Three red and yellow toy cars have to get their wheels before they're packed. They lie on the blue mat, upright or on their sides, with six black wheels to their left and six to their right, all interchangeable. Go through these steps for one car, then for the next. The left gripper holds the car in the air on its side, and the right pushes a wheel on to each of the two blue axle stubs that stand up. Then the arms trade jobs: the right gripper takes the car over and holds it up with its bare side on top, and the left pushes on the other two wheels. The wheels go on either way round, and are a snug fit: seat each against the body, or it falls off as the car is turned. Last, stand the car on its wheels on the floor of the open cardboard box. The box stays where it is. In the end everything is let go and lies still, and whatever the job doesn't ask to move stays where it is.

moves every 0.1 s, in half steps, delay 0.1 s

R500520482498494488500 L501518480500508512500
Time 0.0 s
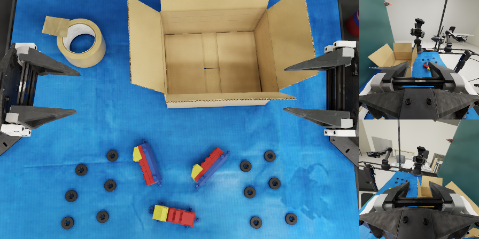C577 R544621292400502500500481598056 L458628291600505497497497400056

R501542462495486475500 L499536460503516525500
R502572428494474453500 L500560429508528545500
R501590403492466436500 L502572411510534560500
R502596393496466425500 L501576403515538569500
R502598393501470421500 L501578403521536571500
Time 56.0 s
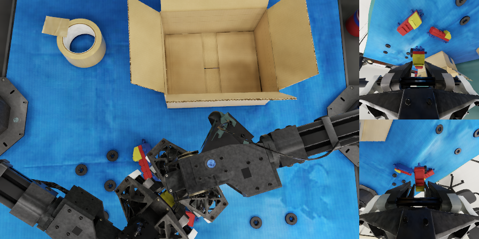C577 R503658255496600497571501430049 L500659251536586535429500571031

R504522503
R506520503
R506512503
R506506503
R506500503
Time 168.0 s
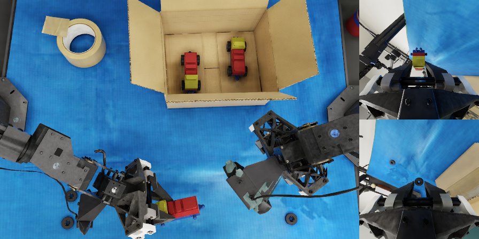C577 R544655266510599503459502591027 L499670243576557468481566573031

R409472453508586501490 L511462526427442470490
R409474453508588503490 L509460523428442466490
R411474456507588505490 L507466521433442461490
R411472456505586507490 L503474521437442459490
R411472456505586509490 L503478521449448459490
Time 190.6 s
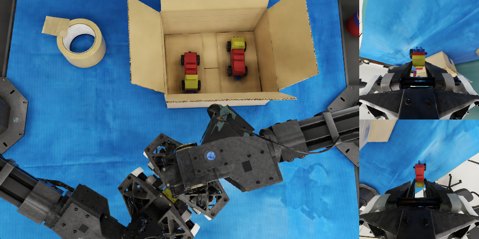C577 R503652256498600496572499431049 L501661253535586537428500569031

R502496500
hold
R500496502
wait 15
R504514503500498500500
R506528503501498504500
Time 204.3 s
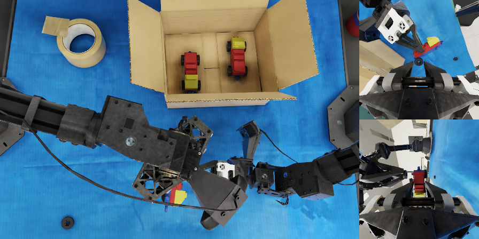C577 R501662260400501506501600501031 L499652265501600502434502425027

L494516501
L494510501
L494510501
L494508501
L496506501
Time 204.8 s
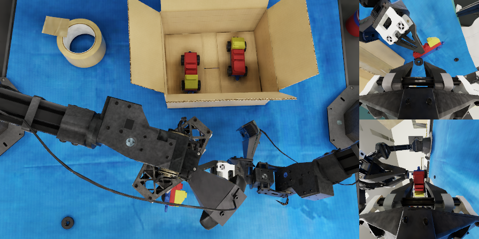C577 R501662260400501506501600501031 L498653265500600502434502425027

L498506502
L498510502
L500512500
L500514500
L500516500
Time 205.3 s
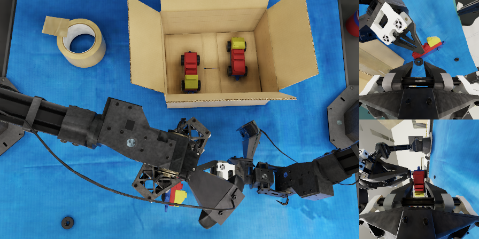C577 R501662260400501506501600501031 L498655265500600502434502425027

L500516500
L500516500
L500516500
L500512500
L500508500
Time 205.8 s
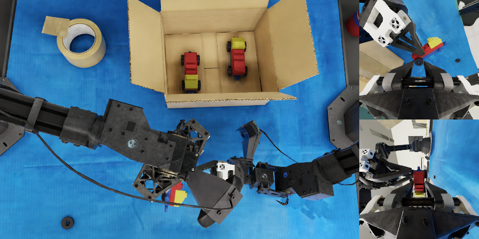C577 R501662260400502506502600501031 L498657265500600502434502425027

R500496500 L500506500
L500506500
R500496500 L500506500
L500508500
R500496500 L500508502
L500506500
L500504500500500500518
L500504500500502500518
L500504500500500500513
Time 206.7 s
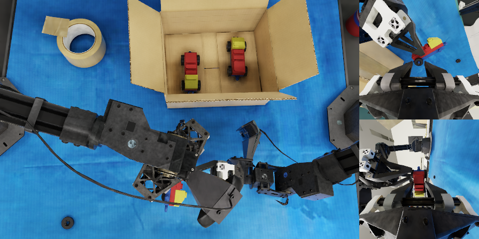C577 R501662260400502506502600501031 L498658266500600502434502425042

hold
hold
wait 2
L502476500
L502454498
L480428483
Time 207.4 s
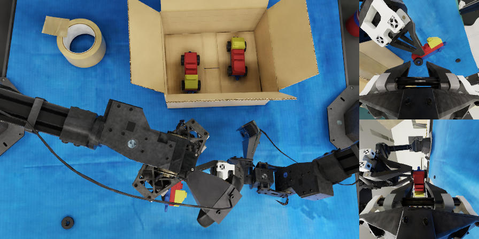C577 R501662260400501506502600501031 L498655266499600503434502425043

L456414468
L413440444498490498500
L380474421499480496500
L362518413500464498500
L362542417500452498500
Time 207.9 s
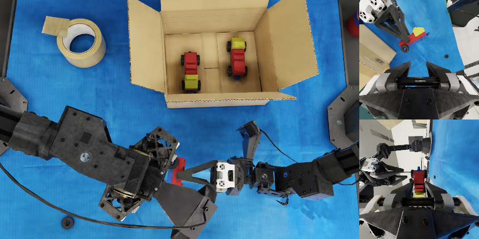C577 R501662260400502506502600501031 L476650254498600503451502413043

L365554423498446498500
L367558425499444496500
L371568428499448496500
L372574428497452495500
L387596438496460497500
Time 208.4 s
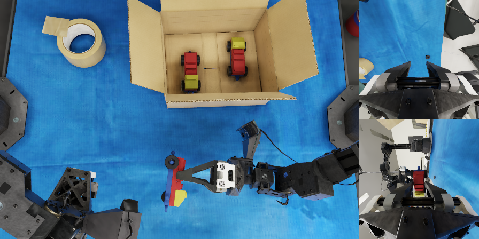C577 R501662260400501506502600501031 L448666238500600501494501400043

L400612446496466497500
L438620467498480500500
L468624484502494500500
L490604497
L494582501
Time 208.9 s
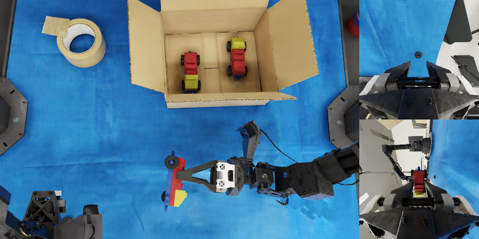C577 R501662260400501506502600501031 L439688233501600499506499400043

L494558501
L494548501
L492532503
L492518503
L492510501
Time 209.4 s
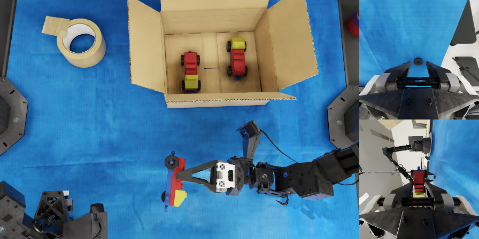C577 R501662260400501506502600501031 L439694232502600499506499400043

L492510501
L492510501
L492506501
L496504501
hold
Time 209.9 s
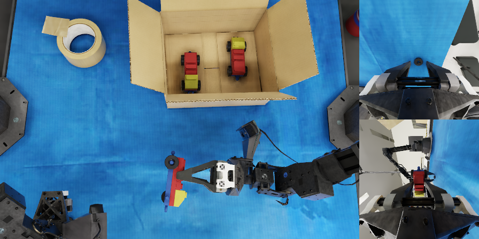C577 R501662260400501506501600501031 L438695233501600500505500400043

hold
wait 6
L500500500500500500473
L500500500500500500473
L500500498498500500483
L500500500500500500490
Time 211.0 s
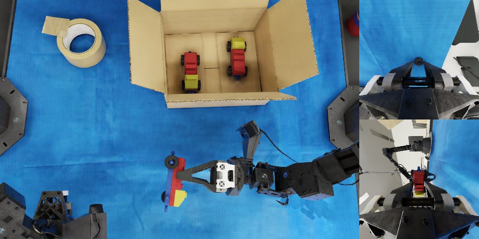C577 R501662260400501506501600501031 L438695233501600500505500400027

L500500500500500500490
L500500500500500500490
L500470500
L500442500
L510390499
L523354495
L546340502498496498490
